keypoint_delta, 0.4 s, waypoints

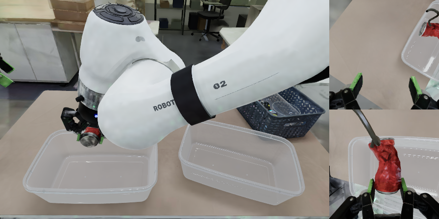R -178 379 363, -34 92 18, 94 32 16, 50. L -407 275 476, 47 87 18, 49 -8 -87, 83. Camera 545, 3 61 79, 100 -4 0

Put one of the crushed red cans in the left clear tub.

R424515460528506515451483502 L500500500500500500500500500
